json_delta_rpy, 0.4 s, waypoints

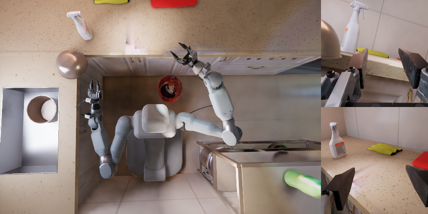R 444 -131 996, 70 71 -8, 71 -70 0, 71. L 284 400 833, 92 -10 38, -21 -95 24, 41. Camera 20 8 1942, 8 -4 -100, -3 -100 4

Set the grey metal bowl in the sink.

{"right": {"grip": 0.69}, "left": {"position": {"x": 12.5, "y": 7.3, "z": -48.4}, "rotation": {"roll": -17.0, "pitch": -21.4, "yaw": -0.4}, "grip": 0.42}}
